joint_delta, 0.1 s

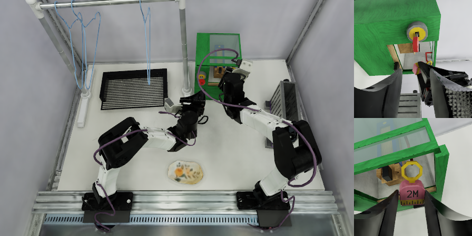R joints 23 92 55 20 33 22, 467 -203 199, 95 -19 -25, -25 -94 -23, 36. L joints -56 116 61 54 -53 -84, 390 -75 191, 100 -8 -2, 1 -10 99, 43. Camera -174 -13 980, 50 4 -87, 0 -100 -4

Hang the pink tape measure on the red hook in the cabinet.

R495510511498499500464 L500500500500500500501
